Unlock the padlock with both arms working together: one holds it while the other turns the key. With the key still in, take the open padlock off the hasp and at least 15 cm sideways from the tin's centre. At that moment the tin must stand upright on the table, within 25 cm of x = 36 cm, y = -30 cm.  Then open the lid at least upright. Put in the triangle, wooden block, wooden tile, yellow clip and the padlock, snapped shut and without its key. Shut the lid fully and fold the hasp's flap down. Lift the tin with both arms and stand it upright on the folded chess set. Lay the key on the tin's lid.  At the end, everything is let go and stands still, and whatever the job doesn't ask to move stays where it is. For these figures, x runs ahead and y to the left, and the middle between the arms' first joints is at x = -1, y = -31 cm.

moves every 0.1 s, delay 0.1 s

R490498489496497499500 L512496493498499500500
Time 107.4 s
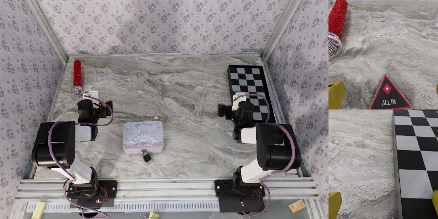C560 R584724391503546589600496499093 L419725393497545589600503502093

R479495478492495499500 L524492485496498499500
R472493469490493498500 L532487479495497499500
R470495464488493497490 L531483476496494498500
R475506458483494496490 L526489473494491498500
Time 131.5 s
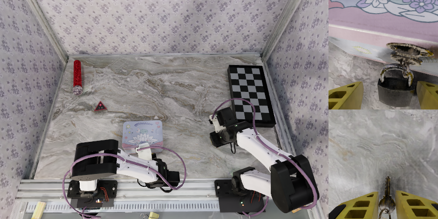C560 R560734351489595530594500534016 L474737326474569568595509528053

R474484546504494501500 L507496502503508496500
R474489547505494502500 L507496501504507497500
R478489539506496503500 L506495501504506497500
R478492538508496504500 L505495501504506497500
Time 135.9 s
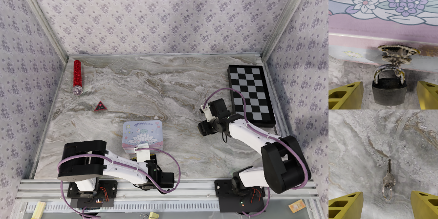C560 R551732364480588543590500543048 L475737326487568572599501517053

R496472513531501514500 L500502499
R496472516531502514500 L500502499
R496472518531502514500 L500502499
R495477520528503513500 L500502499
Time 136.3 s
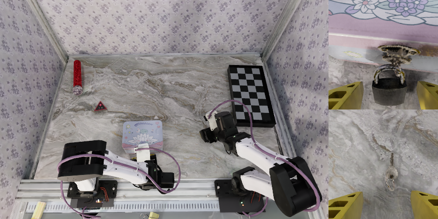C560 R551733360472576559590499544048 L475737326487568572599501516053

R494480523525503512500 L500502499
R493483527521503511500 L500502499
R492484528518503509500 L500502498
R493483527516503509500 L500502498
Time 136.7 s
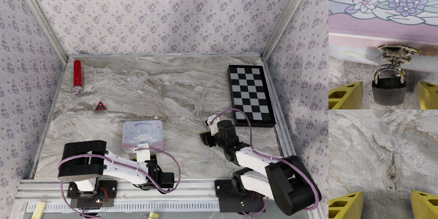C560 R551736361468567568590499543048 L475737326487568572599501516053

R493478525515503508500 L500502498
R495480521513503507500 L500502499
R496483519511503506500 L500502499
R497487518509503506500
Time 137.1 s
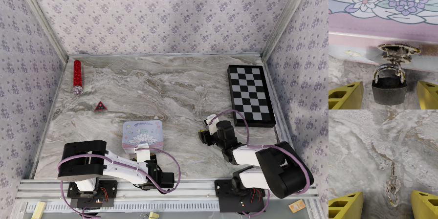C560 R550737364467562571590499543048 L475737326487569572599501517053

R497489517509503505500
R498491515507502505500
R499492512506502504500
R501492509505502503500
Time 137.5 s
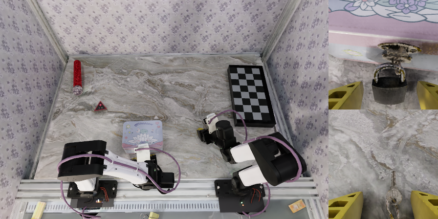C560 R549737366465558574590499543048 L475737326487569571599501517053

R502492507504503502500
R502492506503503502500
R502492506503503502500
R502492506503503502500
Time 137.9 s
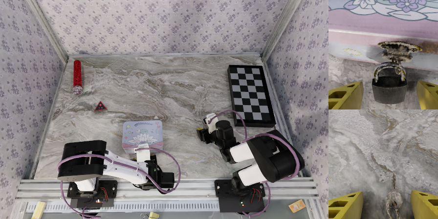C560 R549737367465557574590499543048 L475737326487569571599501517053

R502492506503503502500
R502492506503503502500
R502492506503503502500
R502492506503503502500
R502492506503502502500
R501492505503502502500
R501493505503501501500
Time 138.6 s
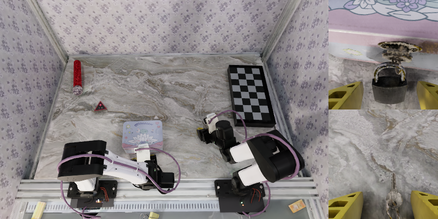C560 R549737367465557574590500543048 L475737326487569571599501517053

R500492505503501501500
R500492505503501501500
R500492505503501501500
R500493505503501501500
R500492505503501501500
R500492505503501501500
R500492505503501501500
R501493505503501501500
R500492505503501501500
R500493505503500501500
R500493505503500501500
R500493505503500500500
R500493504503500500500
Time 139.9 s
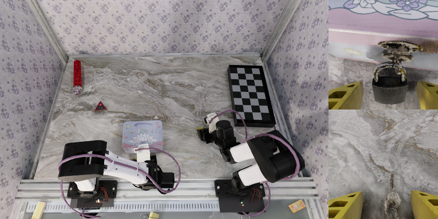C560 R549737367465557575591501542048 L475737326487569571599502517053

R500493504503500500500
R501496504503500500500 L500499500500500500460
R503499503 L500499500500500500460
R504501502503501500500 L500499500500500500464
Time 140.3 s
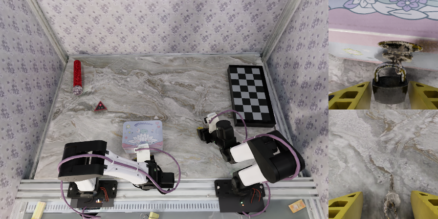C560 R549736367465556575591501542048 L475737326487569571599502517033

R505505501 L500499500500500500469
R503503501 L500499500500500500469
R502501502 L500499500500500500469
R502501500
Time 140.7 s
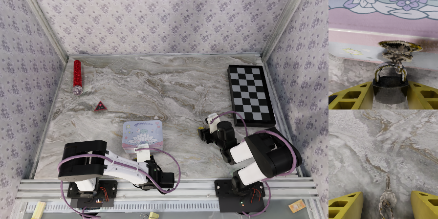C560 R550737367466554577591501540048 L475737326487569571599502517031

hold
hold
hold
hold
hold
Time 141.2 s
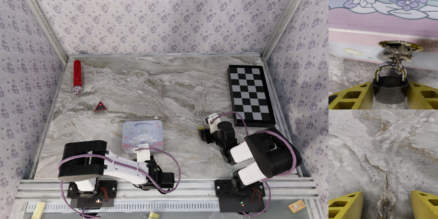C560 R551737367466554577592501540048 L475737326487569571599502517031

hold
hold
hold
hold
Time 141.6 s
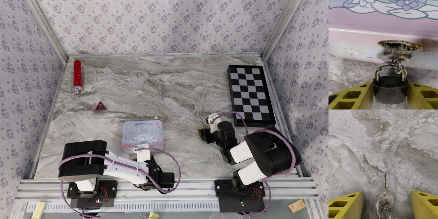C560 R551737368466554577592500540048 L475737326487569571599501517031

R500503500
R500505500
R500504499499500500495
R500504498498500500495
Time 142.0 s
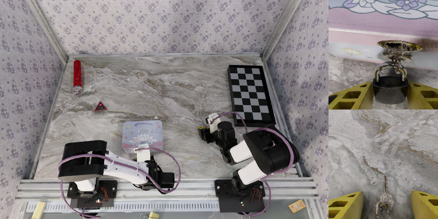C560 R551737368466553578591499540047 L476737326487569571599501517031

R501505497498500500492
R501505497498500500492
R500504497498500500492
R501504497497500499492
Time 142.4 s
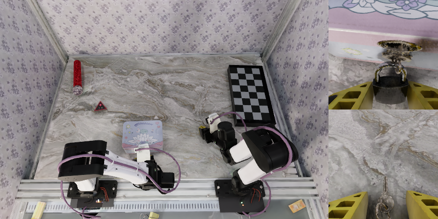C560 R550737368466552578591499540037 L476737326487569571599501517031

R501505497497501499492
R501505497497501499492
R501505497497500499492
R500504497497500500492
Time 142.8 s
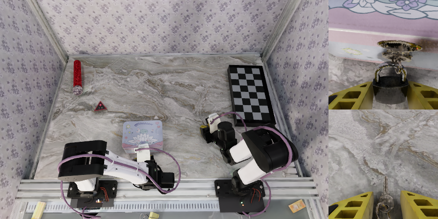C560 R550737368466552578591499541025 L475737326487569571599502517031

R500504497497500500492
R501505497497500499492
R501505497497501499493
R501505497497501499493
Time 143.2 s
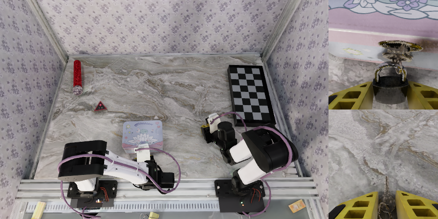C560 R550737368466552578591499541016 L475737326487569571599502517031

R501505497497500499495
R500504497497500500495
R500505497497500500506
R501505497
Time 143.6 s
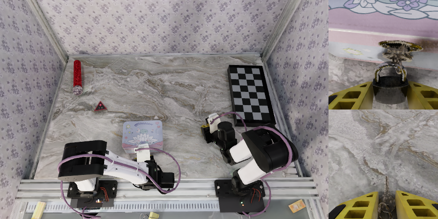C560 R550737368466552578591499541016 L475737326487569571599502517031

R501504497
R501505497
R501505497
R501505497
R501505497
R501505497
R501504497
R501504497
R501505497
R501505497
R501505497
R501504497
R501504497
R501504497
R501504497
R501504497
R501504497
R501504497
R501504497
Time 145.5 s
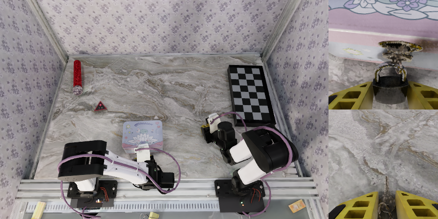C560 R550737368466552578591499541016 L475737326487569571599502517031

R501504498
R501504498
R501504498
R501504498
R501504498 L501501497495500500490
R501504498 L501501494489500500490
R501504498 L501501492485500499490
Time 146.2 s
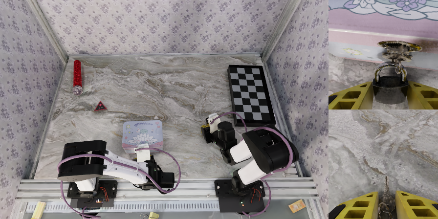C560 R551737368466552578591499541016 L476737325487570570599501517031

R501504498 L499501493484500499490
R500504498 L498503493484500500490
R500504498 L498503493484501500490
R500504498 L500503492484501500490
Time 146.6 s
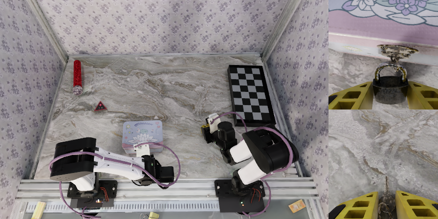C560 R551737368466552578591499541016 L476736324489578562598500518031

R501504498 L500502492484501499490
R501504498 L501502492484501499490
R500504498 L501502492483500498490
R500504498 L502502492483500498490
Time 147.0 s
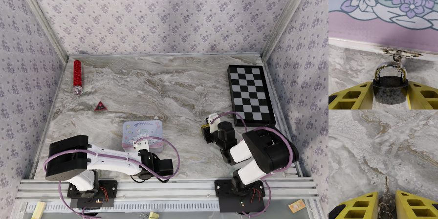C560 R551737368466552578591499541016 L476736323490586550598501519031

R500504498 L502501491483501498490
R501504498 L503501491484501497490
R500504498 L503501491484501497490
R500504498 L503500491483501497490
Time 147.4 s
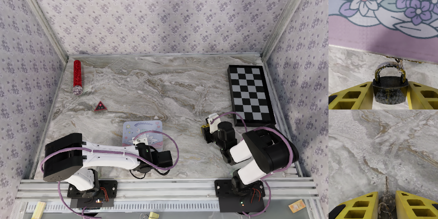C560 R551737368466552578591499541016 L476735323491591540598501520031

R500504498 L504500491483501496490
R500504498 L504499491483501496490
R501504498 L505499491483502496490
R500504498 L505499491483502496490
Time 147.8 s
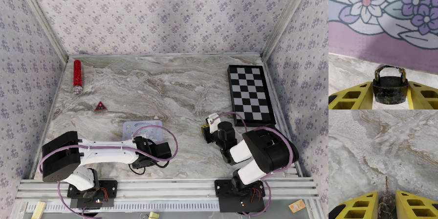C560 R551737368466552578591499541016 L475734322492596527598502522031

R500504498 L505500490483501495490
R500504498 L505500490483501495490
R501504498 L505500490482501495490
R500504498 L506499491482501495490
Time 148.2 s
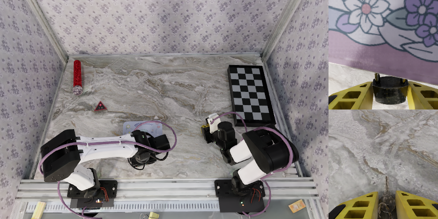C560 R551737368466552578591499541016 L475734322494599514597502523031

R500503498 L506499492483501495490
R500503499 L506500492485501496490
R500503499 L506502493487501497490
R500503499 L506503494489501497490
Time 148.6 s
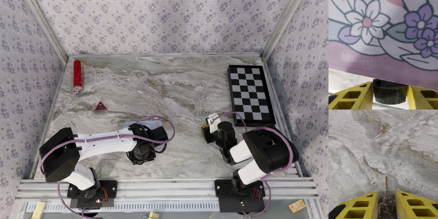C560 R551737368466552578591499541016 L476732322498600504597501524031

R500503499 L506504495490500498490
R500503499 L506504496493500498490
R500503498 L506505497495500498490
R500503498 L506505497495500498490
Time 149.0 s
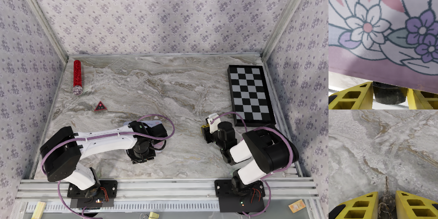C560 R551737368466552578591499541016 L476732322498600500597502524031

R500503499 L506505496495500498490
R500503499 L506505496495500498490
R500503499 L506505496495500498490
R500503499 L506505497495500498490
R500503498 L506505497495500498490
R500503498 L505504497496500498490
R500503498 L505504498497501498490
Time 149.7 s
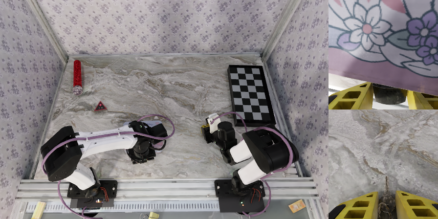C560 R551737368466552578591500541016 L476732321498600498597502525031

R500503499 L505504498497501498490
R500503499 L505503498497501498490
R500503499 L505504498497500498490
R500503499 L505504498497500498490
R500503498 L505504498497500498490
R500503498 L505504498497500498490
R500503499 L505504498497500498490
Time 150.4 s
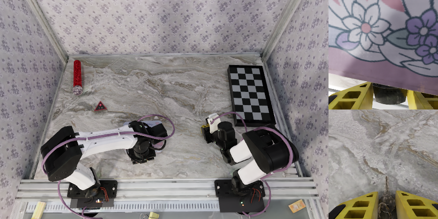C560 R551737368466552578591500541016 L476732321499600498597502524031

R500503499 L505503499
R500503499 L504503500
R500503499 L504501501
R500503498 L504501501
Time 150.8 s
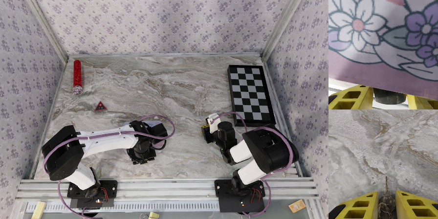C560 R551737368466552578591500540016 L476733320499600496597502525031

R500504498 L503501501
R500503499 L503501501
R500503499 L503501501
R500503499 L503501501
R500503499 L503501501
R500503499 L503501501
R500503499 L502500501
R500503499
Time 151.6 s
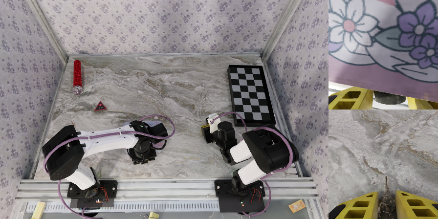C560 R551737368466552578591500540016 L477733321500600496597501524031

R500503499
R500503499
R500490499
R500478498
R499468497
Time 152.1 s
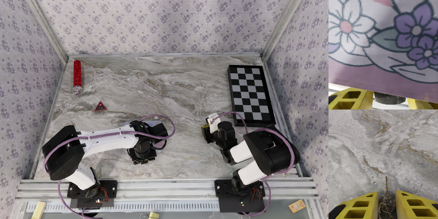C560 R551736367466554577591500540016 L477733321500600496597501524031

R497462500
R492466495
R489472488
R484480477501502501500
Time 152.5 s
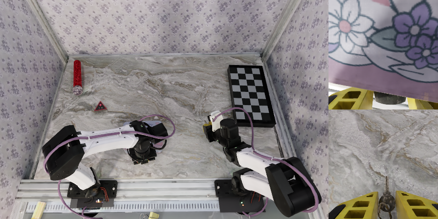C560 R551728365466555577592500540016 L477733321500600495597501524031

R482483473503504502500
R489485483504505502500
R493491482504508502500
R494496479503510502500
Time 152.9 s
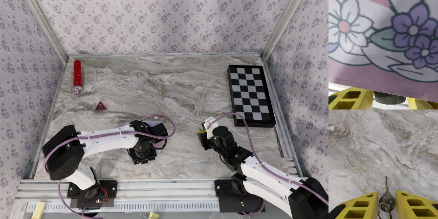C560 R544724355463556574590500544016 L477733321500600496597501524031

R490495479504507503500
R490492480506509505500
R491492479506512505500
R489492481506510505500
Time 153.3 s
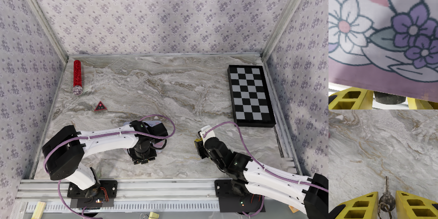C560 R539726344464558573589499545016 L477733321500600496597501524031

R488489483506512507500
R486487484506514508500
R482483486507511509500
R476479485507512512500
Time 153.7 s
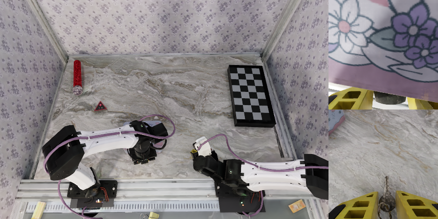C560 R534729334466559573589495545016 L477733321500600496597501524031

R474480485507513513500
R474481485506510513500
R472484484506510513500
R472486482505510513500
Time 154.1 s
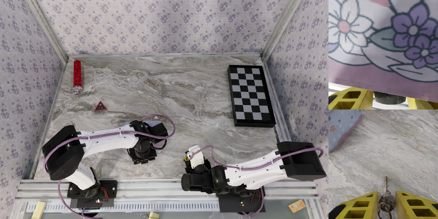C560 R527729326469557576591495541016 L477733321500600496597501524031

R472485483505508512500
R469487481505507512500
R469489481505507510500
R471490483505505508500
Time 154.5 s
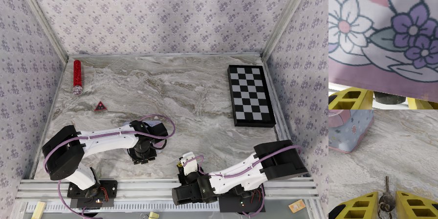C560 R520728319471555578593499536016 L477733321500600496597501524031

R469491482505504508500
R468491482505504508500
R470492483505503506500
R467493483505503506500
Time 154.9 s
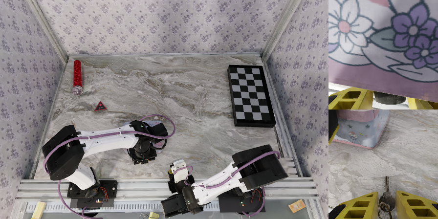C560 R510729313472554579595501532016 L477733321500600496597501524031

R466493482506503506500
R469494484506502505500
R467494484506501505500
R468494486507501504500
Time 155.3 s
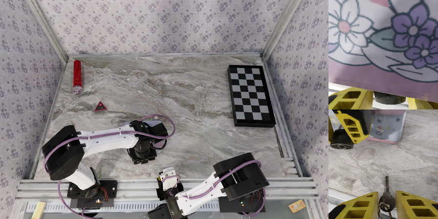C560 R500729307473553580595504530016 L477733321500600496597501524031

R471494488507501504500
R473496492508501504500
R477496496509500503500
R480496498509500503500
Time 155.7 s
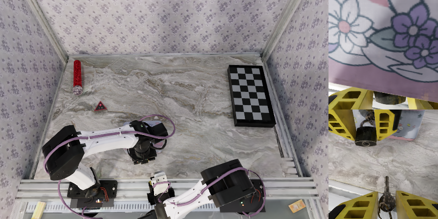C560 R493730303473552581596505528016 L477733321500600496597501524031

R483496504510500503500
R486495508510500504500
R487495509510499504500
R487495509509499504500
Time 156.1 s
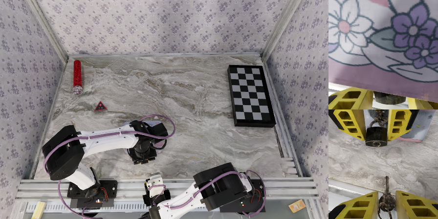C560 R489730302474549583596505528016 L477733321500600496597501524031

R487496509509499505500
R487497509509499505500
R487498509509499505500
R488498509508499504500
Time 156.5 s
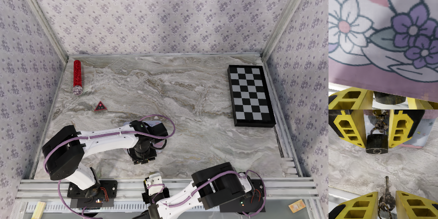C560 R488730305474545586596505527016 L477733321500600496597501524031

R489498509508499504500
R491498506507499503500
R493499504507499503500
R494500503506498503500
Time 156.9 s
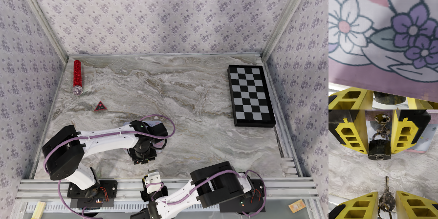C560 R486730307474542587596505527016 L477733321500600496597501524031

R494499503506498503500
R494499503506499503500
R493497502506499503500
R494497502506499503500
